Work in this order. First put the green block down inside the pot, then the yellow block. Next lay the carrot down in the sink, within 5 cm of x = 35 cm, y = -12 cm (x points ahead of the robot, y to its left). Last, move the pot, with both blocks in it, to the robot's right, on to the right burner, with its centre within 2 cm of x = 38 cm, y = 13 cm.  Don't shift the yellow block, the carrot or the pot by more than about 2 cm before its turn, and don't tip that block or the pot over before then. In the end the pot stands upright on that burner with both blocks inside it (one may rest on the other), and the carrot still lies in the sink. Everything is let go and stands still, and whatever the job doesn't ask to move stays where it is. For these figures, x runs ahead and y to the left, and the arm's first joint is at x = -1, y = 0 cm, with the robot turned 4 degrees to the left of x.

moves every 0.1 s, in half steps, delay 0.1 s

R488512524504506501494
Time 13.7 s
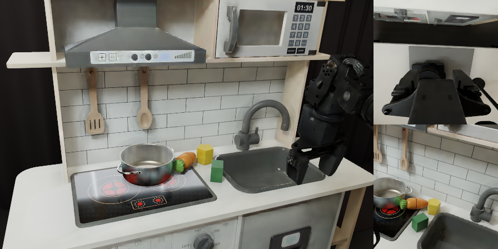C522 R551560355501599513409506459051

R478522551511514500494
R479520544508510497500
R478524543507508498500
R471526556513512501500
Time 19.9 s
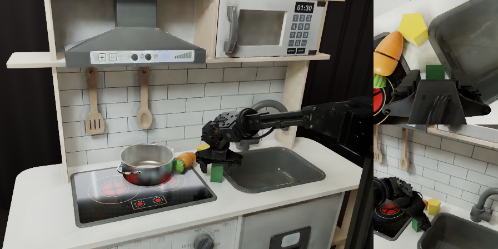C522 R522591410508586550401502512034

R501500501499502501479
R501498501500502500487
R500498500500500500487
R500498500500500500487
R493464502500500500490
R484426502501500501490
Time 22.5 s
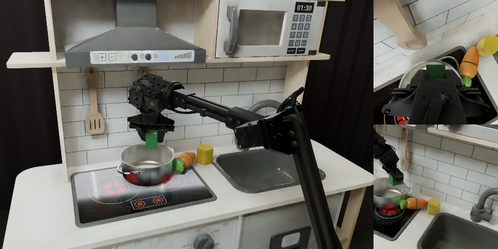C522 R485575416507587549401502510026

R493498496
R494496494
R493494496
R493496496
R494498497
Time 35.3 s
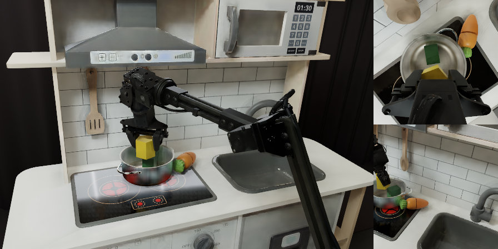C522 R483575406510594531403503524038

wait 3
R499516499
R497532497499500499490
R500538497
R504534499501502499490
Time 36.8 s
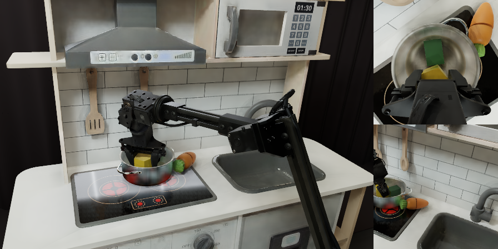C522 R482586405510595531403502523038

R503520500499500496490
R503516500
R503510500
R503508500
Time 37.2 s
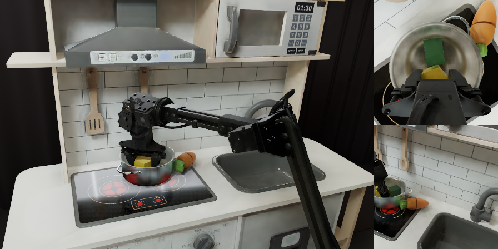C522 R482587405509595531403502522038

R504506499
R504506499
R503506500
hold
R503504500
hold
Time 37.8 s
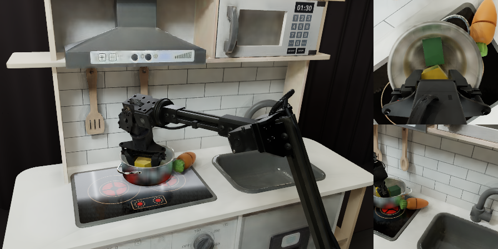C522 R482588405510595531403503522038

hold
hold
hold
R499496501501500501514
R499492501501500501512
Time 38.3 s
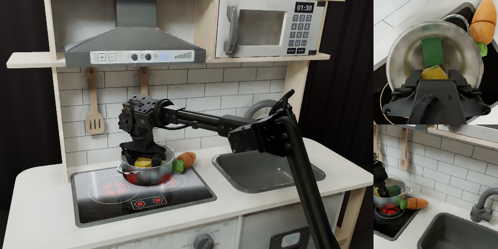C522 R482588405510595531403503523040

R501460504509500506509
R502426507520500511500
R527422518520506517500
R550424529514512522500
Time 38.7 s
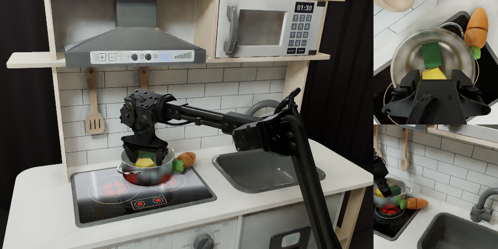C522 R483579406505592539403496522049

R564458535503518523500
R577492547493524521500
R564506537490518516500
R558510535486518512500
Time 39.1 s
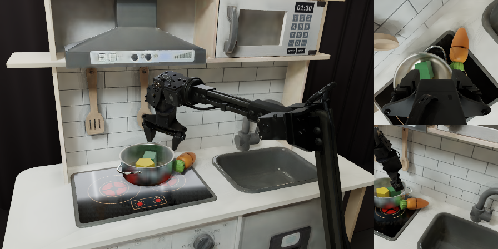C522 R494576413498592538408484535049

R550508529483514512500
R546510528485514510500
R536506524489512506500
R527510518489508503500
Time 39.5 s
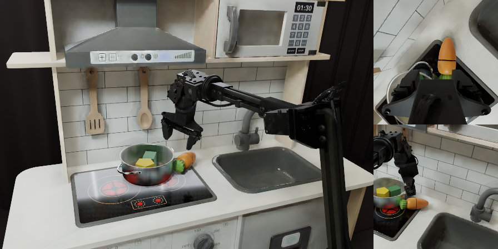C522 R502577418495595531412481544049

R521510515490506504500
R520508514490506504500
R519506512490506502500
R516506513492506503500
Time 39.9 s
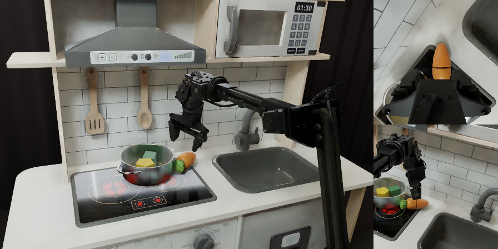C522 R504579420494597525414482548049

R514506511492504503500
R516506510492504503500
R514504508494504503500
R510500507
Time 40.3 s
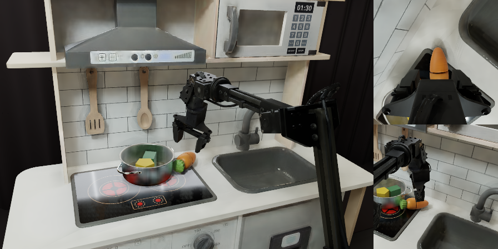C522 R506581421493597521416483551049

R506498503
R503498503
R503498503
R503498503
R503498503
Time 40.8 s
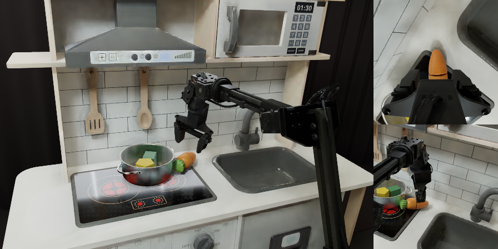C522 R506581421493597521416483551049

R504498501
hold
hold
hold
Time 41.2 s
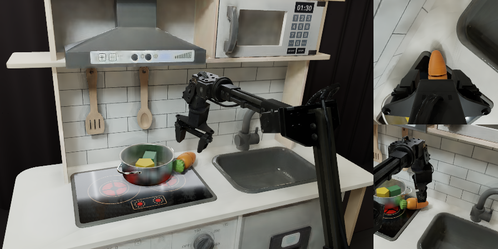C522 R507581422493598521416483552049

hold
R501514501499500499495
R501532501497502500495
R501528501
R501530501
R501528501501502499500
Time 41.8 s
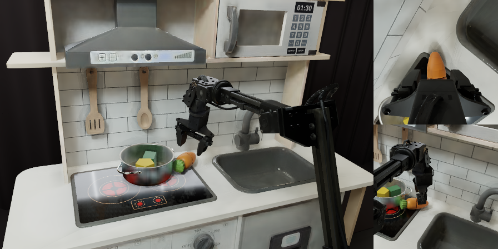C522 R507584422492598520416483552045

R501530501
R501522499
R500520500
R500520500
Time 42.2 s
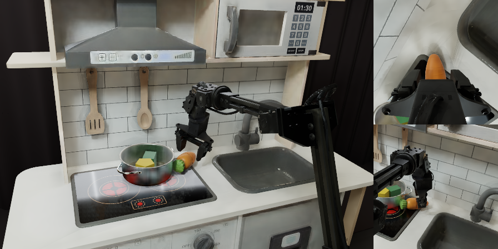C522 R507587422492598520416483552045

R500522500
R501524499
R501522501
R503516500
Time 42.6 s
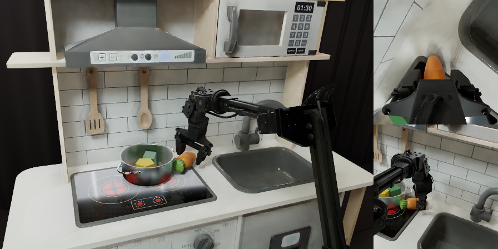C522 R507590423492598520416483552045

R501510499
R501508499
R503506500
R500506500
R501506499
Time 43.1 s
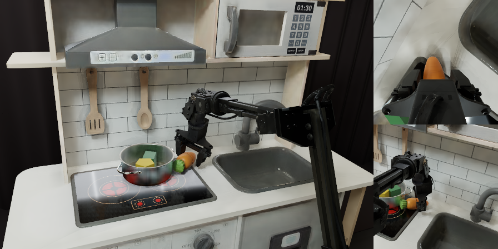C522 R507591423492598520416483552045

R501504499
hold
hold
hold
R500500500499500499475
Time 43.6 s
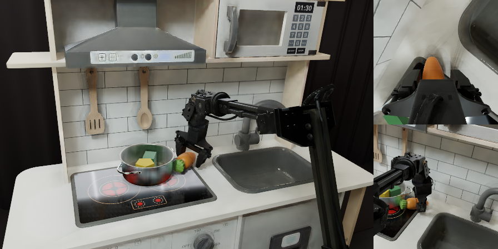C522 R507591423493598520416483552045

R500500500499500499475
R500502500500500500486
R499502499500500500486
R500500500500500500486
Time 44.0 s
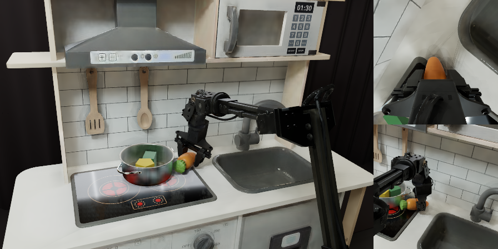C522 R507591423493598520416483552034

R514474503
R530450504501498501490
R557460508501496501490
R574474513506494503490
R577484510504494504490
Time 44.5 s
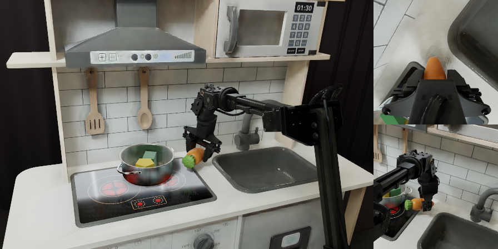C522 R516587424493598519415484549034

R575496509501494501490
R575502509503494500490
R574506508503494500490
R576502507501496501490
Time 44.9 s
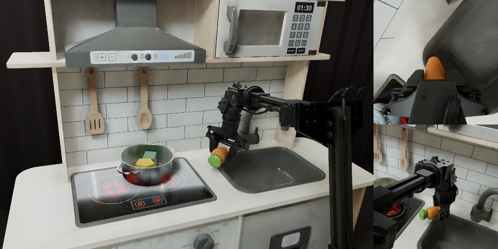C522 R530589425492598518412484544034

R579504510501496501490
R577502510503496503490
R572514509501494501490
R571524508500494500490
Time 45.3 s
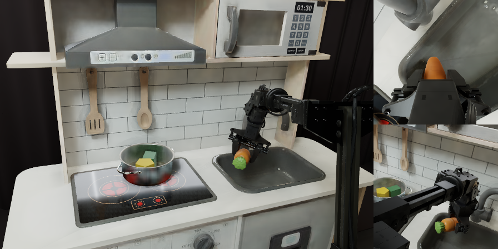C522 R544590427490598518410483540034

R568530508500494500490
R542520505
R524530501
R513536501
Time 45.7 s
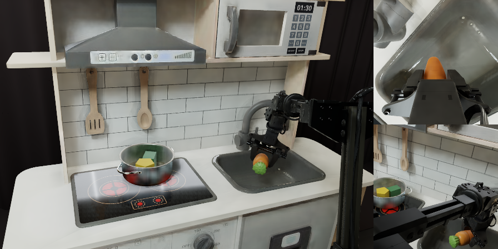C522 R553594428490598519409483538034

R511540500
R514534500
R511526500
R506520500
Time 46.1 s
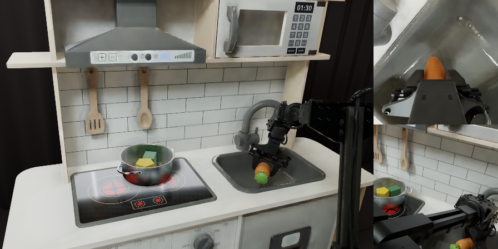C522 R555601428490598519409483538034

R503516500
R501516499
R501516499
R500516500
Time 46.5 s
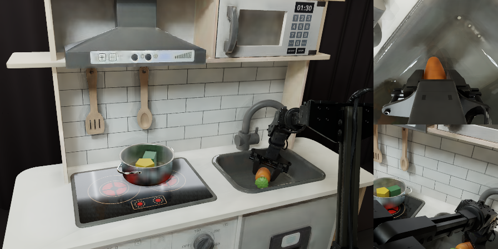C522 R555604428490598519409483538034

R500514500
R501508501
hold
hold
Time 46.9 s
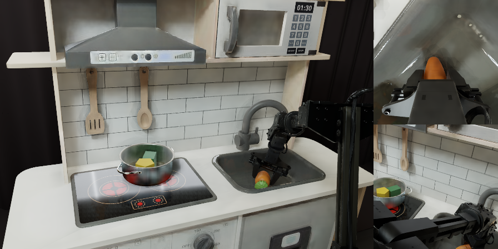C522 R555606428489598518409483538034

hold
hold
hold
hold
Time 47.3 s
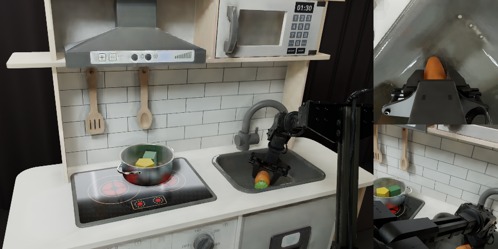C522 R555606428489598519409483537034

R500498500500500500514
R499494501500500500512
R500462503500500500509
R503432503501500499500
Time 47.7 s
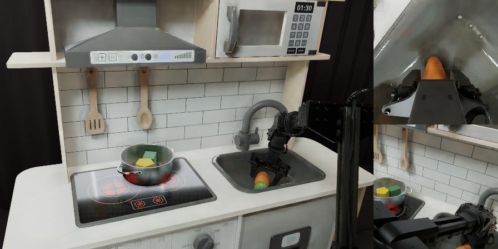C522 R555606428489598516409483537045

R477414495504500496500
R452404487506500494500
R435432475503496494500
R420458473501490493500
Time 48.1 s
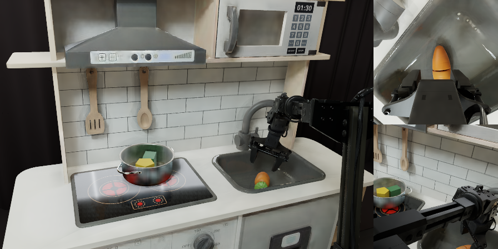C522 R549591426491598518409484539045

R426474470498492493500
R425474468498492493500
R425474468497494492500
R429474470497494494500
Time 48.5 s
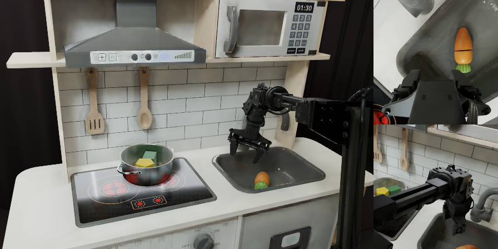C522 R536587421495598517408489537045

R427472471500492494500
R427468471501494493500
R428466474503494494500
R426470473500492494500
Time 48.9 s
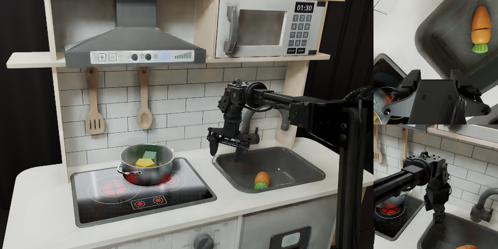C522 R524584415498599515406493534045

R427474471498494493500
R430478474498494493500
R432482473498494493500
R436484474498494493500
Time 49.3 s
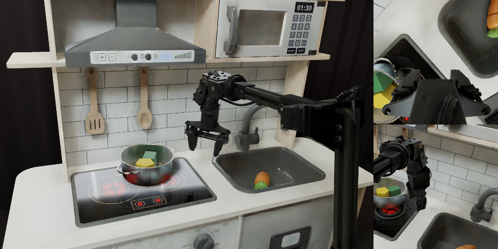C522 R512579410501599514405496532045

R445486477498494493500
R453488479499496496500
R469492486
R476496490500500497500
